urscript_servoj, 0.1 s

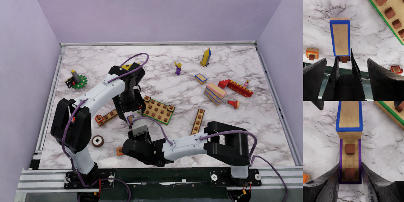R joints 81 111 61 -1 46 41, 173 105 32, 78 32 -54, 38 -92 0, 31. L joints -32 100 80 -69 1 -53, 242 123 101, 1 -3 -100, 37 -93 3, 65. Camera -166 52 944, 50 -1 -87, -1 -100 0
servoj([1.4152, 1.9403, 1.0710, -0.0124, 0.7996, 0.7207]) # right
rq_move(162) # right
servoj([-0.5617, 1.7386, 1.4032, -1.2073, 0.0143, -0.9179]) # left
rq_move(61) # left

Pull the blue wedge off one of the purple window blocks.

servoj([1.4219, 1.9627, 1.0468, 0.0285, 0.8467, 0.7249]) # right
rq_move(255) # right
servoj([-0.5705, 1.7412, 1.3971, -1.2280, 0.0002, -0.9267]) # left
rq_move(63) # left
